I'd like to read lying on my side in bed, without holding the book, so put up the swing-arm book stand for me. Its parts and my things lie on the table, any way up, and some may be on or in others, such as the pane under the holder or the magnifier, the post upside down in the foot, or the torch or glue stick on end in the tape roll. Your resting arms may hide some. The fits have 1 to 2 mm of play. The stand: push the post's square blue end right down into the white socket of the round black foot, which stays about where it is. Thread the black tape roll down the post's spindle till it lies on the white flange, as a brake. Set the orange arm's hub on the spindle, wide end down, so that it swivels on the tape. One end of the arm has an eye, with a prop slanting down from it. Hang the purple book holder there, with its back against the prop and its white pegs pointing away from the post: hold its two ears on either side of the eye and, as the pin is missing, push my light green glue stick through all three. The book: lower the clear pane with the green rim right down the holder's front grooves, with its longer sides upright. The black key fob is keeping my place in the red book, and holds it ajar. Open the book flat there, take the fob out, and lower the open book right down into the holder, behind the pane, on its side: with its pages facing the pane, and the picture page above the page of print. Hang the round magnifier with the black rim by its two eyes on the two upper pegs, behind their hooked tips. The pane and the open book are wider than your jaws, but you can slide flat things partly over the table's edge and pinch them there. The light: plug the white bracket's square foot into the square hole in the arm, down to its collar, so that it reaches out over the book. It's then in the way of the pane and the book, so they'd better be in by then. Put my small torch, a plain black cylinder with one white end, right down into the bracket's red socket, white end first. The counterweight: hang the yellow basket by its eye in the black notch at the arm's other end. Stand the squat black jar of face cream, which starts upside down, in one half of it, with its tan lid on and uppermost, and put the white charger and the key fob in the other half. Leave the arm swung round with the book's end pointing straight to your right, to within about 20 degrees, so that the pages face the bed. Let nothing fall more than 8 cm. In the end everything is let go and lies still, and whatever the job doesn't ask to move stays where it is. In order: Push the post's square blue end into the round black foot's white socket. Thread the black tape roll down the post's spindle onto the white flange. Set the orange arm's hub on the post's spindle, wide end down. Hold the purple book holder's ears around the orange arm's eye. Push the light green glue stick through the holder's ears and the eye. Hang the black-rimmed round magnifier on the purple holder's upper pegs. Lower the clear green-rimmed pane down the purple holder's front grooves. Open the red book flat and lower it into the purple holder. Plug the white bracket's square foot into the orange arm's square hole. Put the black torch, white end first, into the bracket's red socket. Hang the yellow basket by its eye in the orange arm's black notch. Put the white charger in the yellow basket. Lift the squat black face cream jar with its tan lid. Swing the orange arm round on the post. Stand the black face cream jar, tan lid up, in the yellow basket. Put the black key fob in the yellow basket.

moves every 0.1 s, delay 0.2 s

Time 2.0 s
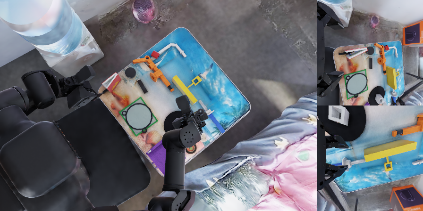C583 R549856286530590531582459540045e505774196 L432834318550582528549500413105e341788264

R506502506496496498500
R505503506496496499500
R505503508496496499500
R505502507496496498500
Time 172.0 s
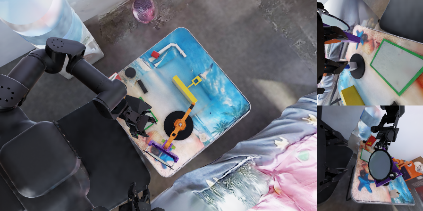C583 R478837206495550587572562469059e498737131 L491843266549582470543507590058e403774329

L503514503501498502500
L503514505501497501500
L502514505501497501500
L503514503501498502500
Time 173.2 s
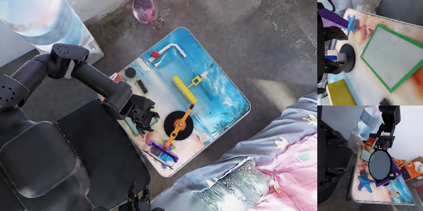C583 R478837206495550587572562469059e498737131 L496857273548585480533503594058e406777324

L500507501
L500505500
L501505501500499500500
L500505500
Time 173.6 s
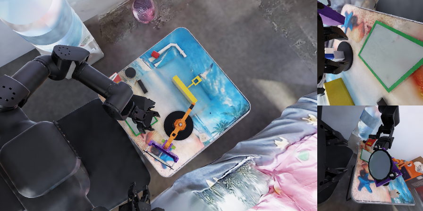C583 R478837206495550587572562469059e498737131 L496859274548586482532502595058e406778323

L500505499500499501500
L500505500501499501500
L500505500
L500505500500499500500
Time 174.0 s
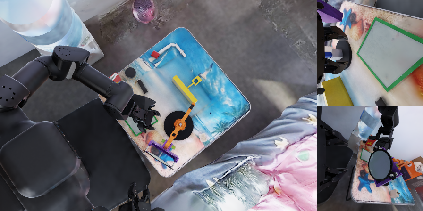C583 R478837206495550587572562469059e498737131 L497861275548586484530501595058e406778322

L500505500500498500500
L500505499
L500504500
L500504500500499500500
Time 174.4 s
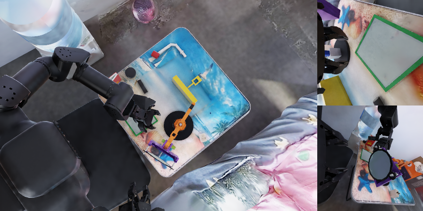C583 R478837206495550587572562469059e498737131 L497863276548586485529500596058e406779322

L500504499
L500502498
L500501498
L499501498
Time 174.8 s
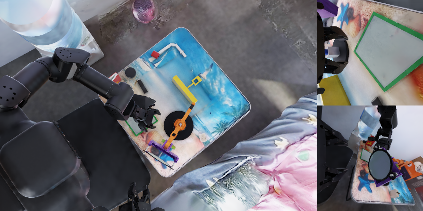C583 R478837206495550587572562469059e498737131 L497864277549586486528500596058e406779321

L499500498
L499500497
L499500497
L499500497
L499500497
L499500497
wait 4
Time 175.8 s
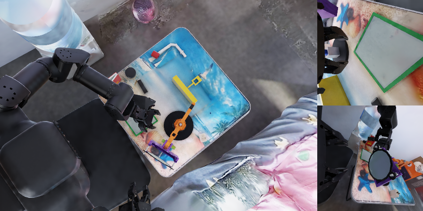C583 R478837206495550587572562469059e498737131 L497864276549586486528500596058e406780321

L500506500
L500512500
L498515500
L498516500
L499516500
L498512501
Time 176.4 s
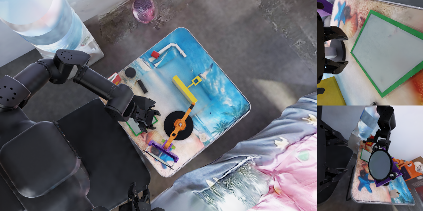C583 R478837206495550587572562469059e498737131 L497869276549586485528500596058e406780320

L497508502
L498507502501499501500
L492505504501498501500
L488502506500497500500
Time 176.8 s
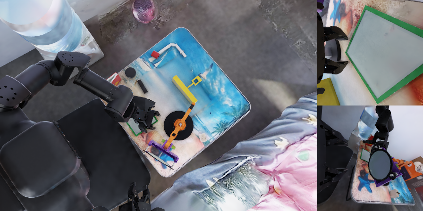C583 R478837206495550587572562469059e498737131 L496872276548586487527500596058e405782319

L489501506
L489501505500497500500
L487501507500496500500
L489502506500497501500
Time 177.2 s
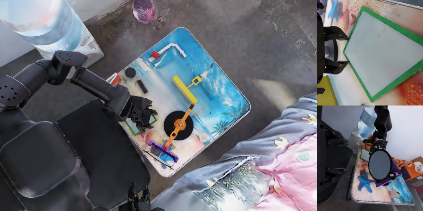C583 R478837206495550587572562469059e498737131 L492872278549586488523500597058e402782320

L489501506500497501500
L487501506500496500500
L489502505500496500500
L489501504500497500500
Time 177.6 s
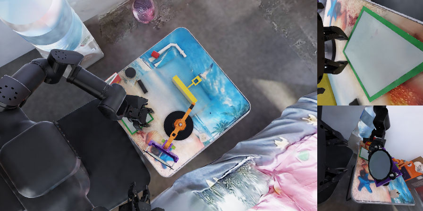C583 R478837206495550587572562469059e498737131 L488872280550586491518500598058e398783321

L486501506500496501500
L488501506500496501500
L489501505500497500500
L487501505500496500500
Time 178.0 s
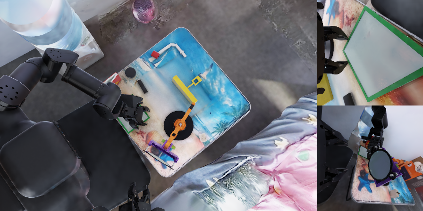C583 R478837206495550587572562469059e498737131 L484873282550587493514500599058e393783322

L489501504500497500500
L489501504500497500500
L487501505500496500500
L488502504500496501500
